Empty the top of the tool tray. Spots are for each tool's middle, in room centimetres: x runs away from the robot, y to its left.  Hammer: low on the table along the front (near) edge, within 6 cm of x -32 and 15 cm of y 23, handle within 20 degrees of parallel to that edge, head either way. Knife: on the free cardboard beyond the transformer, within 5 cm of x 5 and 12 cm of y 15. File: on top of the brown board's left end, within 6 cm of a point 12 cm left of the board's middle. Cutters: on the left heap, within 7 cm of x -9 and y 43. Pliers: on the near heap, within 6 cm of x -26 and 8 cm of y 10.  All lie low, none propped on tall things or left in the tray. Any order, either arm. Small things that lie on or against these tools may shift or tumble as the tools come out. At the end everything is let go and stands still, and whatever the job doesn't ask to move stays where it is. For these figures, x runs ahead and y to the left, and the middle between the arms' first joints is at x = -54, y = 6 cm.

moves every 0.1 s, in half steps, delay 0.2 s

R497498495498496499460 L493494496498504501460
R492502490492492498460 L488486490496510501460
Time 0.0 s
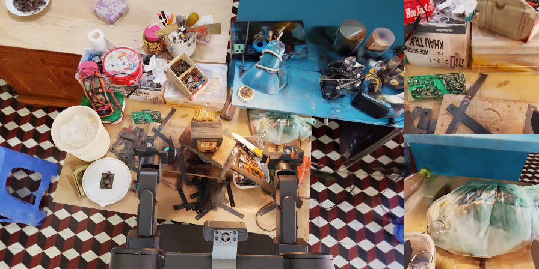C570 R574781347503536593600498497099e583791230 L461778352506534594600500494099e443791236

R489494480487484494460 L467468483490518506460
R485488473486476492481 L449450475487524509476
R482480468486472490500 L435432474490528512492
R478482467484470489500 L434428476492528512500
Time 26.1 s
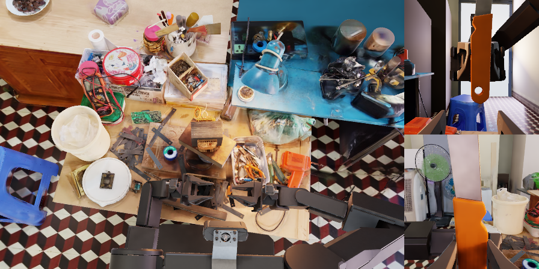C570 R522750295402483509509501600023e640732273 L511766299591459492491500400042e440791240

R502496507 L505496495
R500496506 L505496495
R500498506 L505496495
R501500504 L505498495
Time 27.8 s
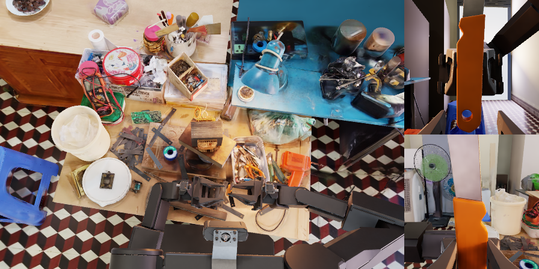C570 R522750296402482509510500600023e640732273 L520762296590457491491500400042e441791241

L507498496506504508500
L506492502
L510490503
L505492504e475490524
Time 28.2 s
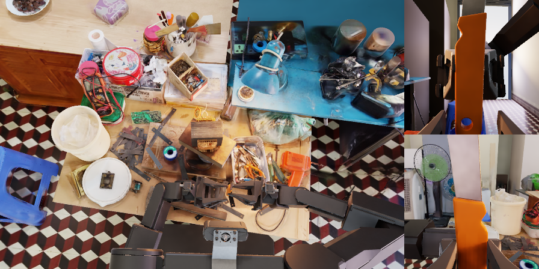C570 R522750296402482509510500600023e640732273 L523761296590458491490501400042e438790243

L505492504e470488527
L505498497505504505500
hold
hold
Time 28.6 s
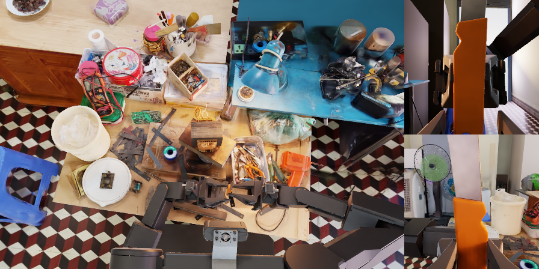C570 R522750296402482509510500600023e640732273 L525760296590457491490501400042e436789246

L496498505
L496498505
L497500503
L498502501
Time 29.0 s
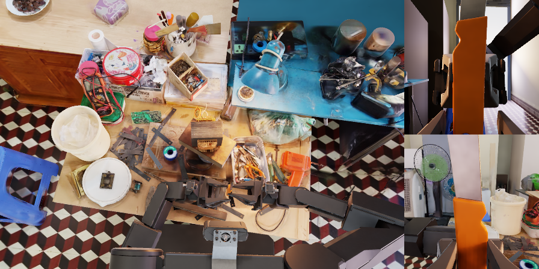C570 R522750296402482509510500600023e640732273 L525759296590457490490501401042e435789246

hold
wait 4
L499500502500500500460
L499500502500500500460
L499502502499500502472
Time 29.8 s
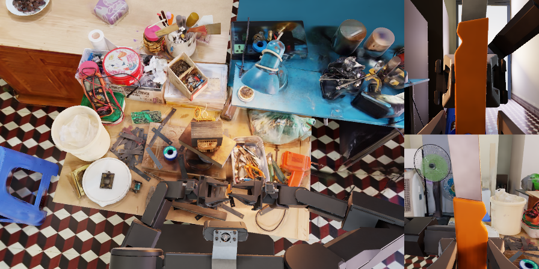C570 R522750296402482509510500600023e640732273 L525759296590458490490502401035e435789247

L500502500499500502479
L500502500500500500479
L500502500500500500479
L500500500
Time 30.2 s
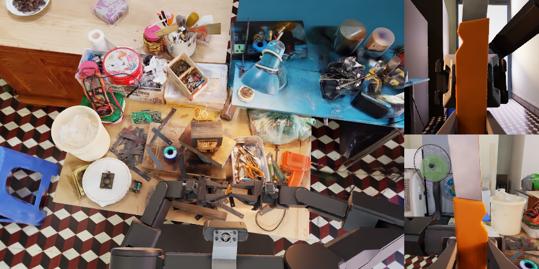C570 R522750296402482509510500600023e640732273 L525759296590458490490502401022e435789247

hold
hold
hold
R500500500500500500518
R500500500500500500518
R500500500500500500516
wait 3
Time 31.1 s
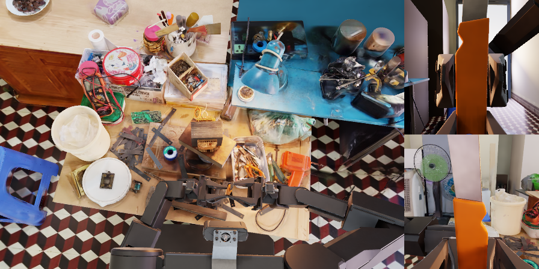C570 R522750296402482509510500600039e640732273 L525759296590458490490502401022e434789247

hold
R513502497 L484500504501500504490
R526504497 L468502510502502509490
R539512500499504496500 L443504518504502516490
R550520506496508493500 L433502523505502520490
R551522504496506493500 L433502523505504520490e406444540
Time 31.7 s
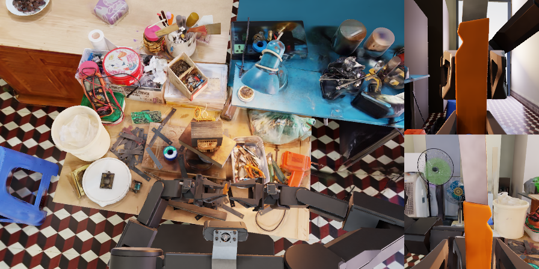C570 R524749295402480508508500600039e641731272 L521760297592462490490500401022e429786248

R536526504490508491500 L435502519505504520490e410440540
R525530509487512488500 L433502519505504520490
R519526507484512489500 L432504523505504520490
R515518500489508493500 L454504516503502513490
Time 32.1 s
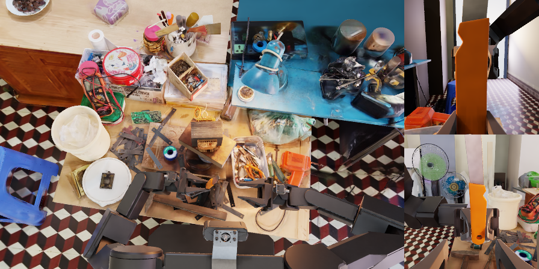C570 R531752297402484512512502599039e644727268 L507760302596474488488501401022e413777255

R513518499488510492500 L452506524500500515490
R510522503484512491500 L439510527499502518490e444438524
R509522498482512491500 L422514534502500523490e432420529
R506518493485508494500 L441510533502498517490
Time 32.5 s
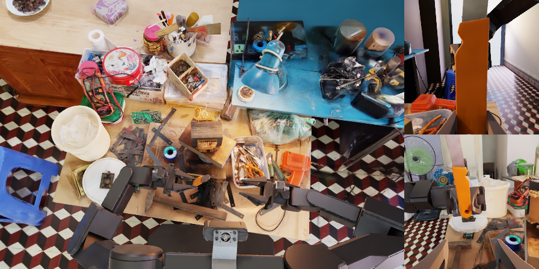C570 R532755300403490521520508598039e645726266 L497760303597483484484502401022e403768258

R507516491487506494477 L449512525500500516490
R507520498484510491477 L446512524498502516490
R509522498482512491487 L424508535500498521490
R508516492487508494500 L438506535500496516490
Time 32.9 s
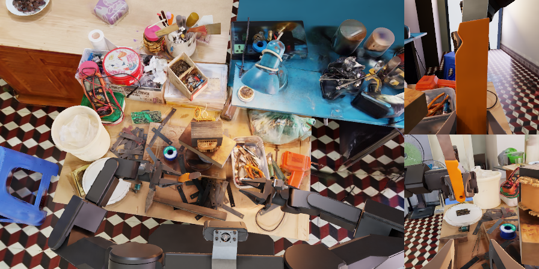C570 R533757302404497528528515595022e645726265 L486761307598496481481502402022e394756262

R508516492485508494500 L443506532500496515490e473446515
R509522496482510491500 L439506533502498517490e474444520
R507524496482512491500 L420512536501500525490
R507516491487508494500 L445504535500496515490
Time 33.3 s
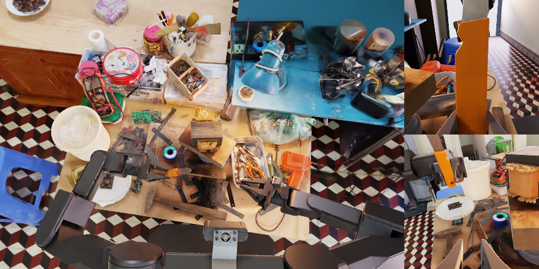C570 R533760304407504536535521591015e645726265 L474762311598506480480502402022e388748264

R505518491485506494500 L456506546502492515490
R507522498480512490500 L451510551502494521490e488454528
R507522498482512491500 L447508558504492522490e488446530
R502518492481510493500 L448508562504490524490
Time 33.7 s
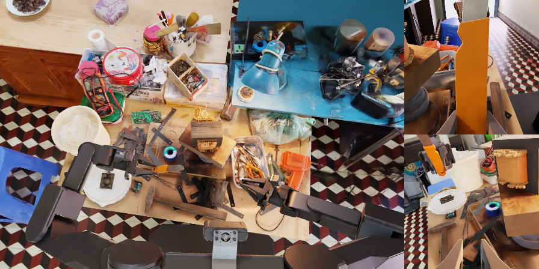C570 R534763306410512542544527586015e646727264 L464763316596520480479501402022e385740267

R501522496480512490500 L455518564505490528490
R500520494483510493500e498516491 L466516557504490524490
R494516492483508495500e495520495 L466510561504490522490e503458536
R496518499481512493500 L462518564505492526490e505456541
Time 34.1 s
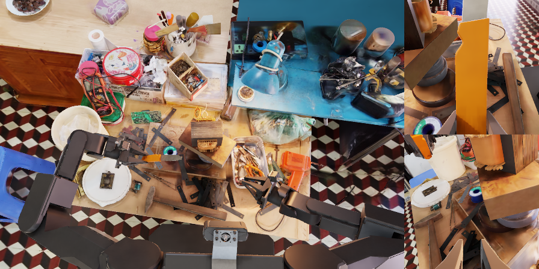C570 R536768308416524549555532577015e645727264 L456765327592537485483502401022e384731273

R497506503487510494500 L459510559504492524490
R494508498485510496500 L460504562505488520490
R498512501483512493500 L462516564503490526490
R494510498487508496500 L469516558504492522490e514466539
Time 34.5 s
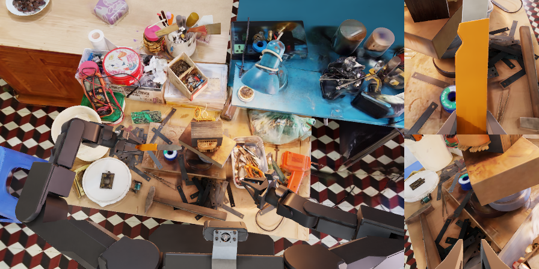C570 R537772309423535553563537568015e644730264 L449768337584553491487504401022e385724279

R494508500485510496500 L481508563505492518490e519464545
R499516504481514493500 L471516560505494528490
R493506502487508496500 L474514557504492522490
R493506502487508494500 L494518560506492516490
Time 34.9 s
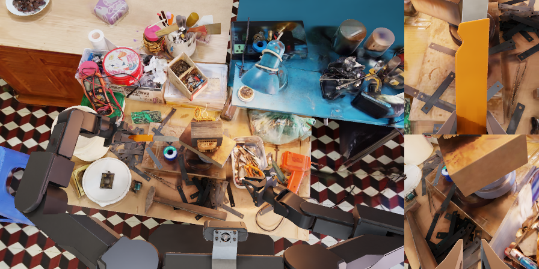C570 R538776311431546556572539557015e642733266 L441771347574568497491506401022e387719285

R500512506484514491500 L500530568509492521490e532476550
R492504506488510497500 L506526562506492516490e532472548
R492498508490508497500 L512524555505494518490
R499504510488510492500 L518532563510490517490
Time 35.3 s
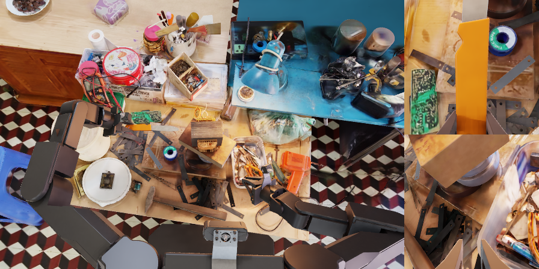C570 R539781312439557556579541545015e639737269 L439775359562578505495511401022e391716292

R495504511489510493500 L528540564510492515490
R493502511489510495500e479524517 L537540562509494513490
R495506509487510494500e477524516 L531544560510492517490
R497506512487512494500 L527546559510492517490
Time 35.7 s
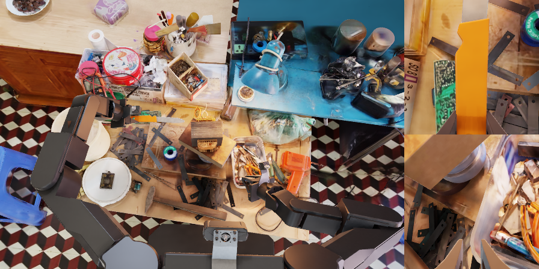C570 R539784314448566555585539534015e636741273 L442781371552584514498518402022e397716299

R496514505483512493500 L539548548505494512490e549514540
R497512512485512494500 L550552537502494509490
R498506516489510493500 L550548528502496507490
R502510517489512493500 L557544518
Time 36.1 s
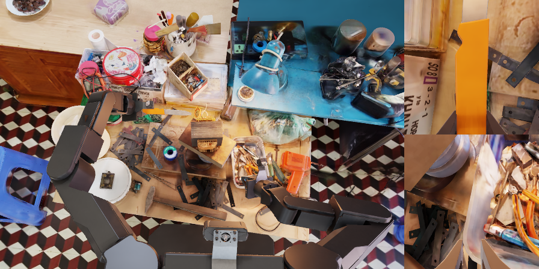C570 R539787314456574551590538522015e631746277 L447788382542588523500525403022e405719306

R502512515488512492500 L559552506
R500514515486512492500 L564556501
R500504516493506494500 L546538500
R500502516495506496500 L541532501
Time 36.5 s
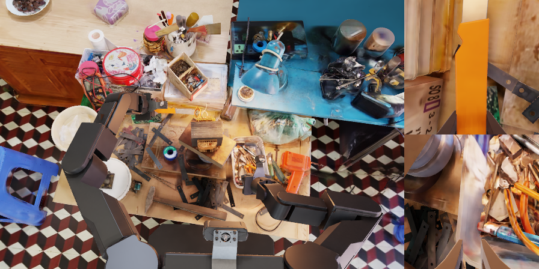C570 R540790316465581546593534511015e626748282 L458796385539588526501528404022e413723311

R506508510493508494500 L532530505
R501508511493508496500 L535536501
R499504510493506496500 L542534497
R503504511495506496500 L534528499
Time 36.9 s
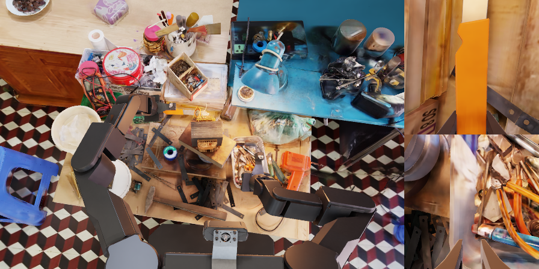C570 R540791317470585544595531504015e623749285 L465800386540588526501528404022e418726313

R499500512 L520522501
R500502508497504497500 L512520501
R502502507497504497500 L513520499
R498500508498502499500 L516522496
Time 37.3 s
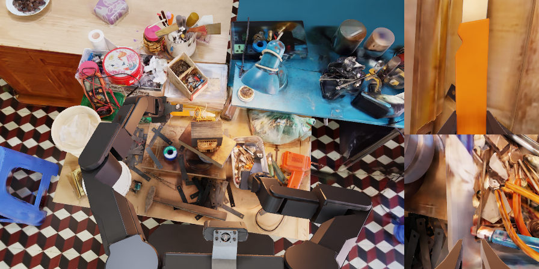C570 R540793318473587542596529500015e621750287 L470803387540588525501527404022e422729314

R503502505497502497500 L518524497
R502500507 L518524497
R498498508498502499500 L513520497
L509516496
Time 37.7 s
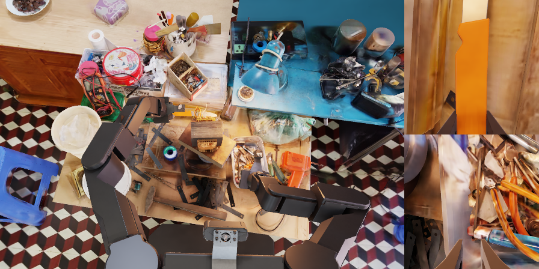C570 R541793319475588540596528498015e620750288 L473805387540588525501527404022e423730315

L503514497
L501512498
L503512497
L503510497
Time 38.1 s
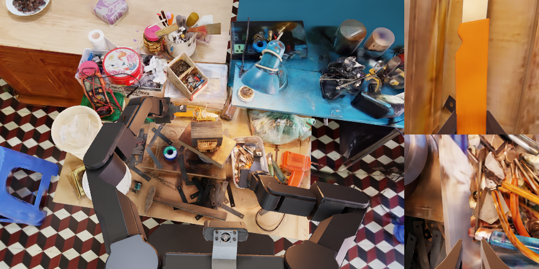C570 R540793319476589540596528497015e619750288 L474806387540588525501527404022e424730315

L505506497
hold
hold
hold
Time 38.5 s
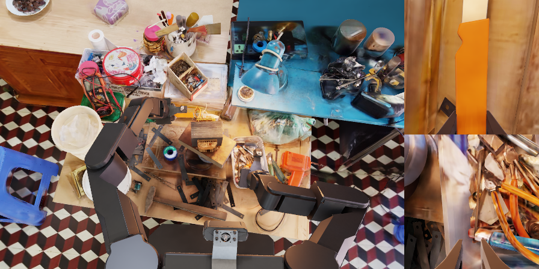C570 R540793320476589540596528497015e619750288 L474807386540588524501526403022e425731316

R498518508499502498500 L508510502
R496538515497504495500 L517520505
R495554519495504495500 L523526500
R496556515495504495500 L519524497
R500556508493506494500 L509520498
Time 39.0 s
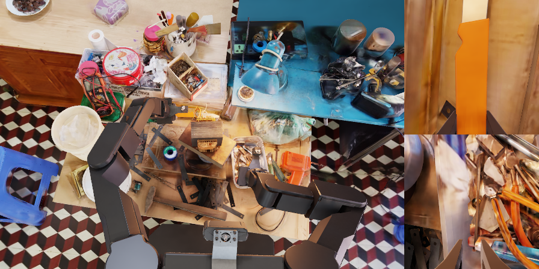C570 R540796323477589540596527495015e618751289 L476809387540588525502527404022e427731316

R496552499493504494500 L501514502
R497542495495502495500 L502510501
R500534494 L504508499
R500532492 L502510499
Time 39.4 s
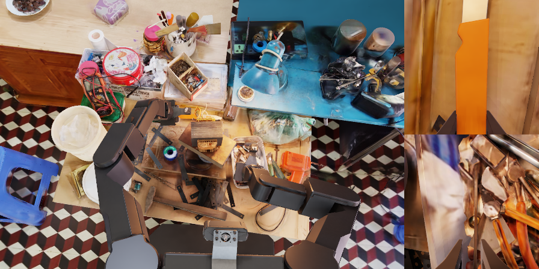C570 R539803327481590539597525491015e615753290 L478813387540588525501526404022e430733317

R498532491 L501510498
R496530491 L501510498
R499526489 L501506498
R501526490 L501508498
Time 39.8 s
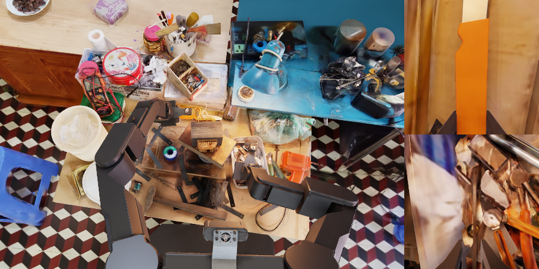C570 R538806328481590539597524491015e613754290 L478814387540588525501526404022e432733317

R499528487 L502508501
R499524487 L502508499
R498520483 L502504499
R500514485
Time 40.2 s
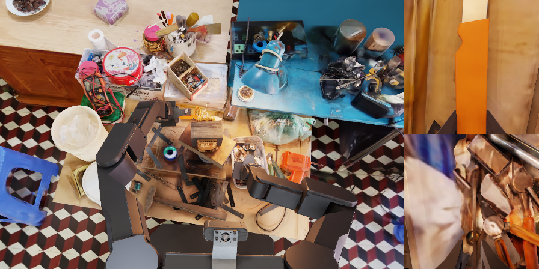C570 R538808329481590539597524490015e613755290 L478815387540588525501526404022e432733318

R500514485
R500514485
R500514485
R500512485
R500506494
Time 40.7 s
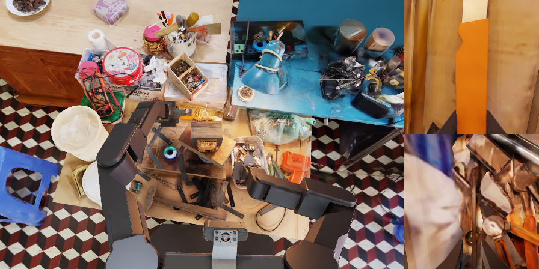C570 R538809329482591538597524491015e613755290 L478816387540588525501526404022e433734318

R499502496
R499502496
hold
R499502498
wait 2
R501502498498500499485 L500500500499500502514
R501502498498500499485 L500500500499500502509
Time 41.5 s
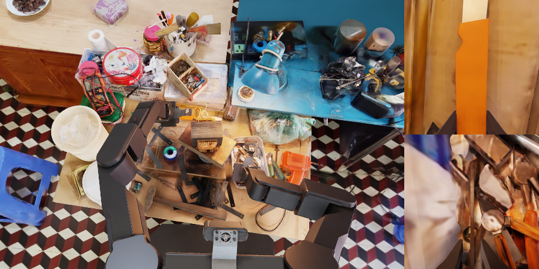C570 R538810328482591538597523491015e613756289 L478816387540588525501526404022e433734318

L500500500500500500508
hold
hold
hold
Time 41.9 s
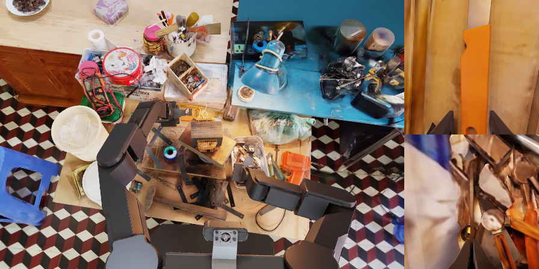C570 R538810328482591538597523491002e613756289 L478816387539589525501526404029e433734318

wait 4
R502488501 L494488498
R502478501501500502498 L489476495
R502450501503496503498 L482448491501502496500
R506428502507496506498 L470426488500502494500
R508406508512492508498 L463422486495506486500
